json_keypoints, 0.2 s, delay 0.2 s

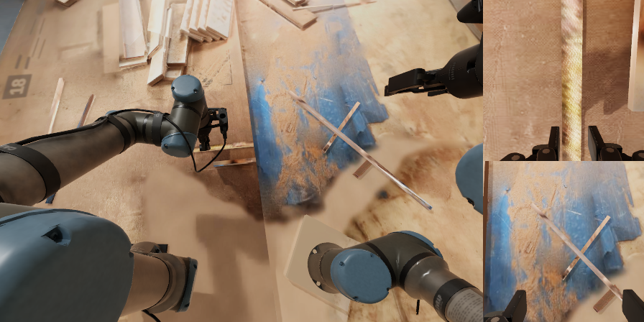R 372 -367 400, 46 0 -89, -1 -100 0, 87. L 426 118 44, 0 -2 -100, -99 -12 0, 29. Camera 75 -18 755, 36 0 -93, 0 -100 0
{"right": {"points": [317.0, -367.1, 506.8, 372.5, -313.5, 400.4, 371.9, -420.7, 400.1]}, "left": {"points": [425.7, 120.0, 163.9, 401.2, 115.2, 44.0, 450.0, 121.0, 43.9]}}

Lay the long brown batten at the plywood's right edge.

{"left": {"points": [431.3, 239.5, 178.5, 399.6, 223.5, 58.6, 464.2, 251.8, 58.5]}}
